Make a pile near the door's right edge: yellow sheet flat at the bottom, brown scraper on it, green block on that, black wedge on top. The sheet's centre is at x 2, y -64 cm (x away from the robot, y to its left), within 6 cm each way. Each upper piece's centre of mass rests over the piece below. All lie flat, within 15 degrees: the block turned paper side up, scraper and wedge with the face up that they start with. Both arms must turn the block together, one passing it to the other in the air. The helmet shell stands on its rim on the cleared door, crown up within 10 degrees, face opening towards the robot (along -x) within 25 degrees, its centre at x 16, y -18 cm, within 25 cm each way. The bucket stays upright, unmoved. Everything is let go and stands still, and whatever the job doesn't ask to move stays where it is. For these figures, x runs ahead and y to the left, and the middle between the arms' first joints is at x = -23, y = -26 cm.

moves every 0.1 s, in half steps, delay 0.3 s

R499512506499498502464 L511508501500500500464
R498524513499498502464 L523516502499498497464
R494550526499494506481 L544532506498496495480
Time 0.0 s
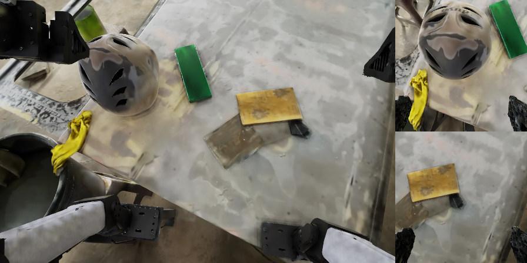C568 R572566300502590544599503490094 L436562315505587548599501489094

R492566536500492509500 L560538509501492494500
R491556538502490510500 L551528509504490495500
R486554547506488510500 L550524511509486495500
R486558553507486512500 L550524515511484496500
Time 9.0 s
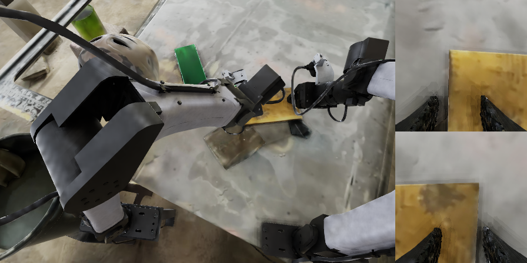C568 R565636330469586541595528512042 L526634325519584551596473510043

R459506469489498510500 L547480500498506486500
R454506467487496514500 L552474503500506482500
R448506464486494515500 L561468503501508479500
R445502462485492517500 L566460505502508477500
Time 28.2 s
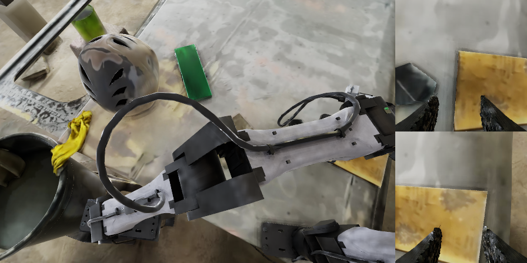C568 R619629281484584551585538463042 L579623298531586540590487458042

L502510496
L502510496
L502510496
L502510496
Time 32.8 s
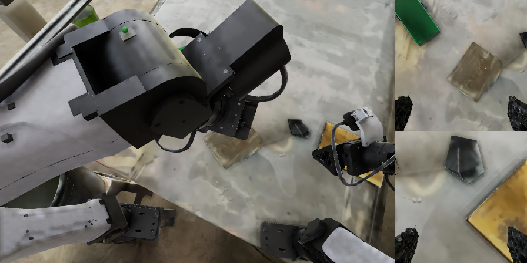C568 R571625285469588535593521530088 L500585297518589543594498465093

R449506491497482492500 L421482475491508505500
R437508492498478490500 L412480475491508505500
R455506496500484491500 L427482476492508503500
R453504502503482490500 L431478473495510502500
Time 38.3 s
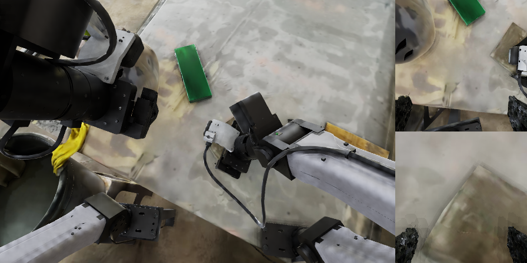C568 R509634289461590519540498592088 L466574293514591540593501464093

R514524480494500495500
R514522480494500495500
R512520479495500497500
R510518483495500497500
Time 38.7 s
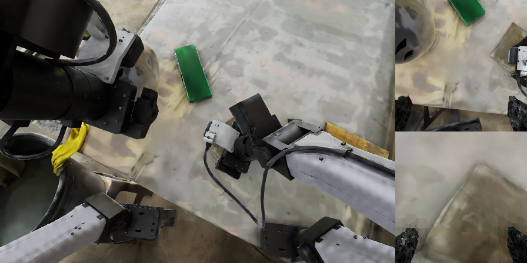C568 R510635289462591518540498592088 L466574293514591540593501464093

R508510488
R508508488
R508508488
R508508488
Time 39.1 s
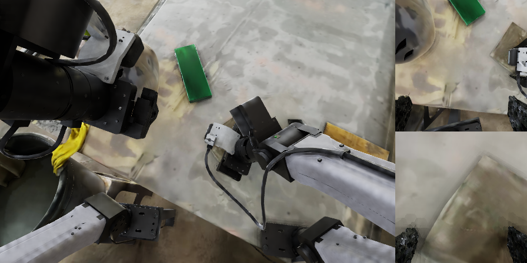C568 R510636288462591518540498592088 L466574293514591540593501464093

R508508488
R506508487
R508508488
R509508491497500496500
R512508499499502497500
R514508507
R519508520501504498500
R523506531
R526506539502506496500
R526506543502506496500
R530506552502508496500
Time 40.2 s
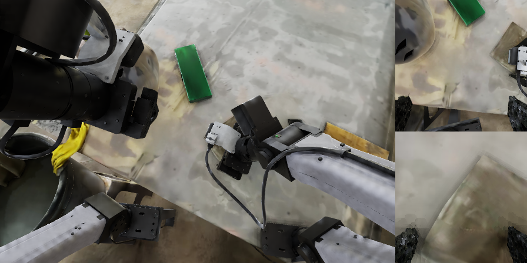C568 R511636290461590519541498591088 L466574293514591540593501464093

R537506562502510496500
R545506573502512496500
R500500500500500500500
R500500500500500500500
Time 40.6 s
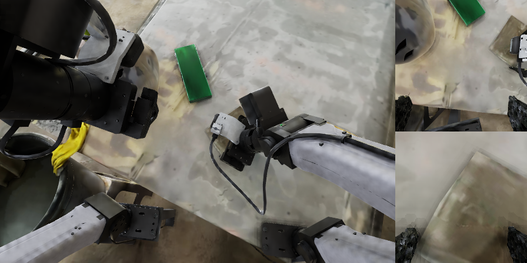C568 R514636297460589522545498589088 L466574293514591540593501464093

R498500486
R503498490
R504498491
R504498491
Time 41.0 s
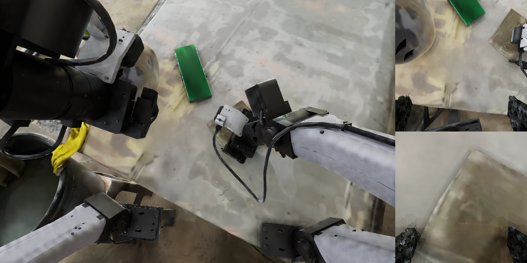C568 R515636300460589523547498588088 L466574293514591540593501464093

R504500491
R505500489495500496500
R507502490494500495500
R509504491493502492500
R511504501493502492500
R516506508494504490500
R522504519494506490500
R525504532497508492500
R532504544498506495500
R538504554500506496500
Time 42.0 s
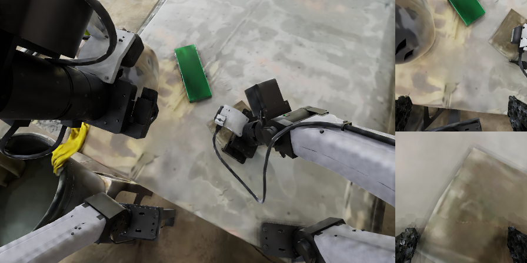C568 R515636300461589523548498588088 L466574293514591540593501464093

R532504544
R529504541502500496500
R527504535
R529504541
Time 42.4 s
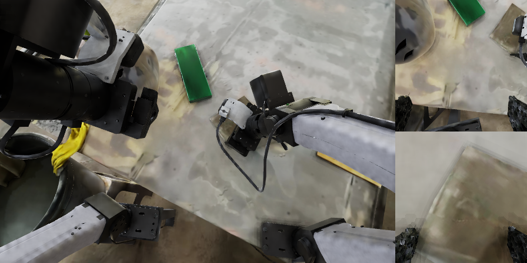C568 R519636306462589524552499585088 L466574293514591540593501464093

R528506538502496496500
R522506528
R521506526
R521506526
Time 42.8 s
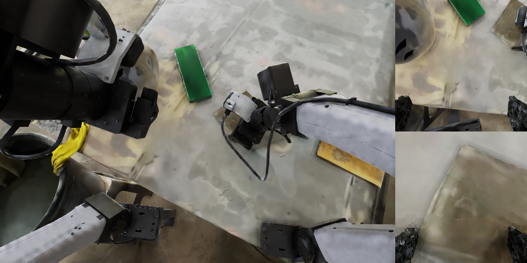C568 R522636310462589524552499585088 L466574293514591540593501464093

R522506528
R522506528502498496500
R521506526
R518506522
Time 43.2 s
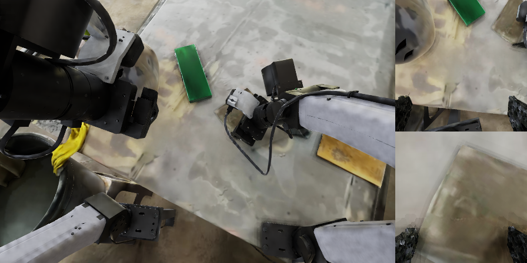C568 R523636312461589524551499586088 L466574293514591540593501464093

R516506521
R515506519
R514506518
R515506516
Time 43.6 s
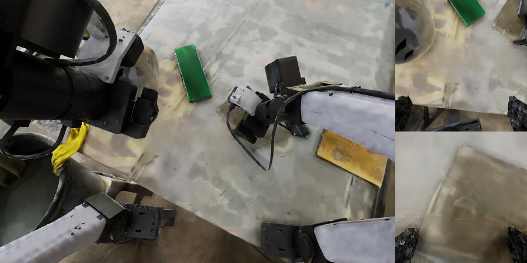C568 R524636313460589524551499586088 L466574293514591540593501464093

R515506516
R514506513
R511506510
R510506507
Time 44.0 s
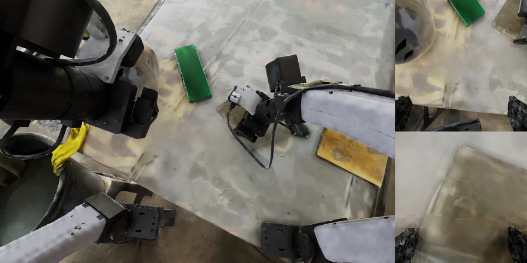C568 R524636314460589524551499586088 L466574293514591540593501464093

R508506506
R508506506
R507504503
R508504502
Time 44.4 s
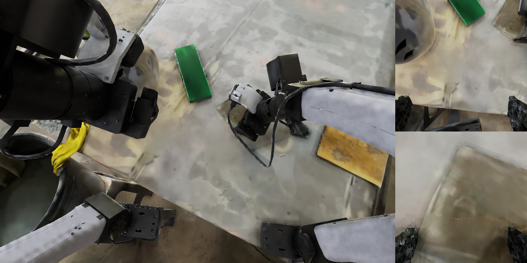C568 R525636314460589524550499586088 L466574293514591540593501464093

R505498498498500499500
R504494495
R501486494496504498500
R498478495496508500500
R493474501495520497500
R486470506495530497500
R479468516495540496500
R474468523497546496500
R474472525498544499500
R478476527500540500500
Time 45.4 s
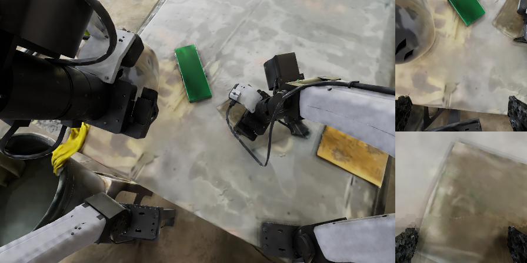C568 R525636315467591524559500581088 L466574293514591540593501464093

R486486524501532503500
R488498516501522503500
R489506513500514504500
R489508510502508505500
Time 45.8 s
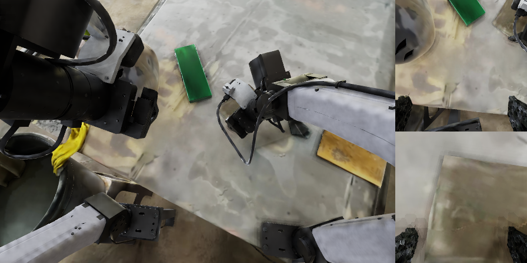C568 R522635316475593527571499570088 L466574293514591540593501464093

R488506512502506505500
R489508508500504504500
R495508511501506503500
R499506515503506504500
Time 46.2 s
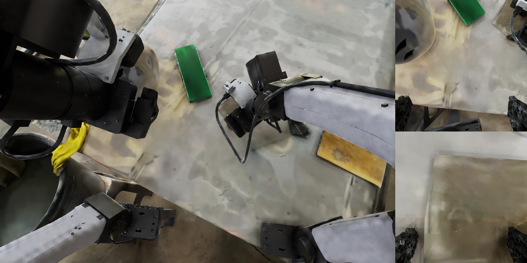C568 R523636316477593527575499567088 L466574293514591540593501464093

R509506522503508504500
R515506529503510504500
R524504538505512503500
R531506542504512502500
R539506543504516502500
R546504547503518499500
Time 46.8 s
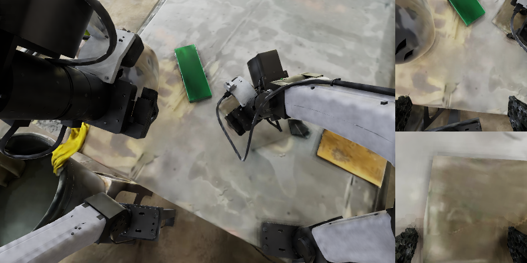C568 R524636319476593529576499565088 L466574293514591540593501464093

R558504550503522499500
R570506553501526498500
R580506556501530498500
R585506554499534497500
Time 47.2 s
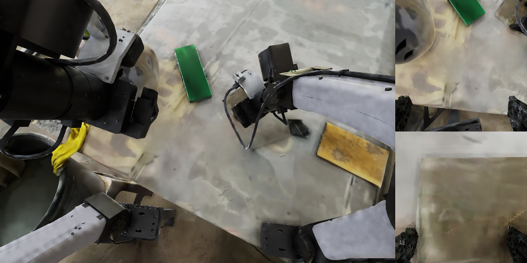C568 R531636325478592532581499559088 L466574293514591540593501464093

R563504539499526497500
R566504534499528497500
R572506535497532496500
R564506529497530496500
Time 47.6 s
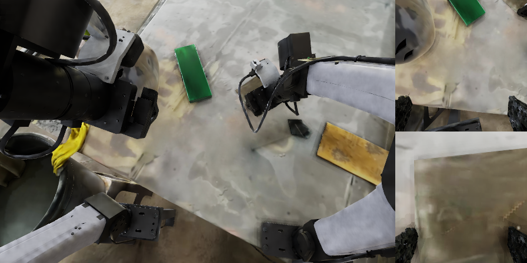C568 R542636333482592535588499547088 L466574293514591540593501464093

R575504529497534496500
R576506526497536496500
R568506524497532496500
R566504520499530497500
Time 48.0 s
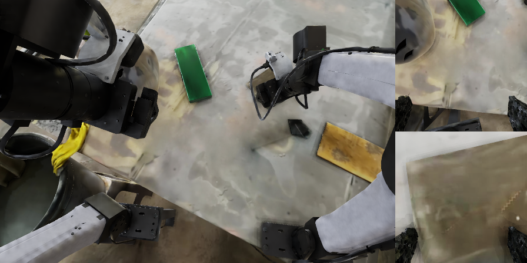C568 R551637337486592537593499536088 L466574293514591540593501464093

R557506514496526498500
R552506512498526499500
R548506512498522499500
R531506506496518498500
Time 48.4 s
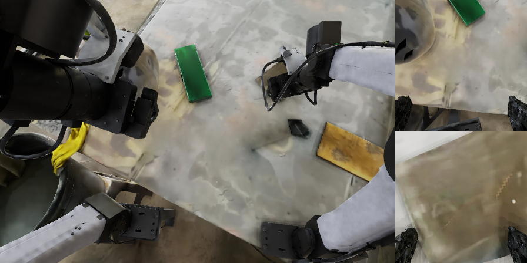C568 R560637340492592538597499524088 L466574293514591540593501464093

R526506506496514500500
R524506505497514501500
R527506504497514501500
R528506502497514501500
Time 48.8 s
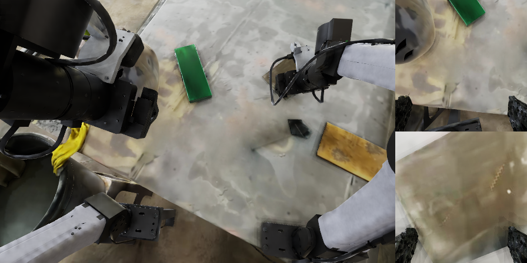C568 R565637342495592539599498517088 L466574293514591540593501464093

R525508503497514501500
R522508504497512501500
R519508502497512501500
R514508502497510501500
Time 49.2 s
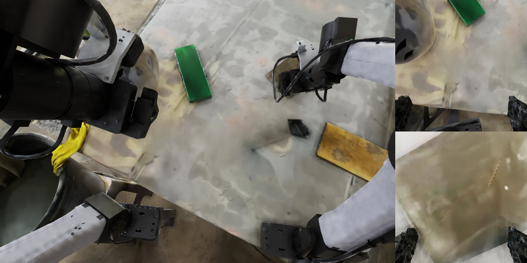C568 R568636342496592539599499513088 L466574293514591540593501464093

R511508501497508501500
R511508501496506500500
R511508501496506500500
R509508500497506501500
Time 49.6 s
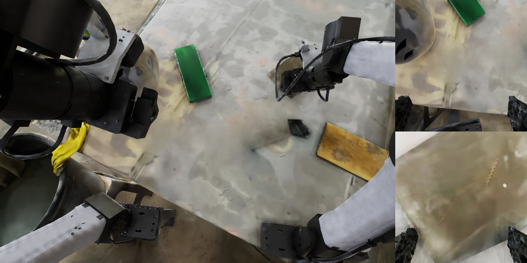C568 R570637342497592539599499511088 L466574293514591540593501464093

R505508498497506501500
R504506497
R502506496
R502506496
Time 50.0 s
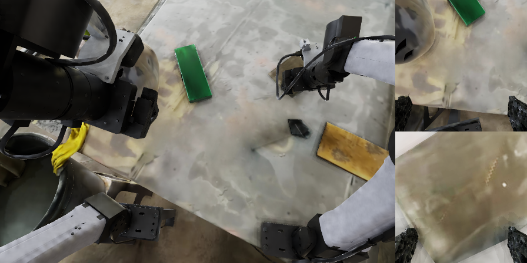C568 R570637343497592539600499509088 L466574293514591540593501464093

R502506496
R502506496
R500504496
R500502496
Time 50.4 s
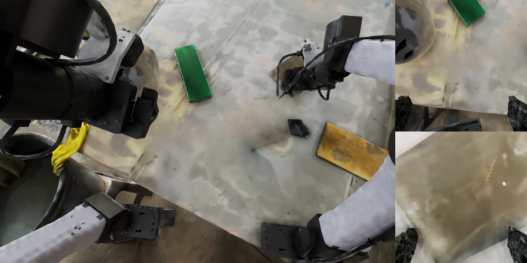C568 R571637343498592539600499508088 L466574293514591540593501464093

R501496494499500502500
R499492493
R499484497501502503500
R497476501503506504500
R495470511505516503500
R491466522508526502500
R488464539514538498500
R485464555517546497500
R477466567521548497500
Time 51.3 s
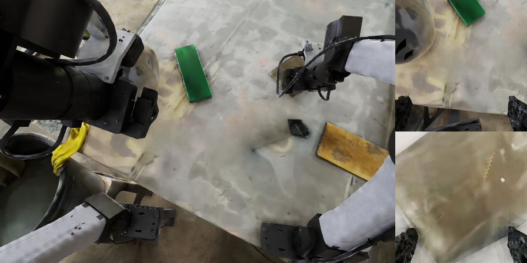C568 R572637342499593537600500500088 L466574293514591540593501464093

R480466575526552497500
R484466570526554497500
R488466572526554497500
R488470565526546497500
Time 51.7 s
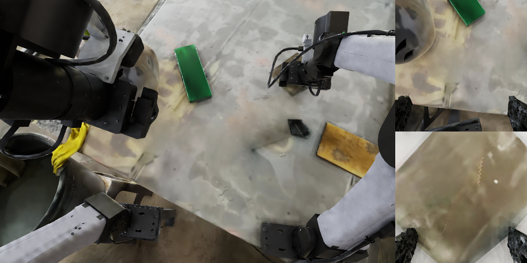C568 R570636347511592537598497478088 L466574293514591540593501464093

R487474554523538498500
R489482537518526500500
R491490529515518501500
R490498522511508501500
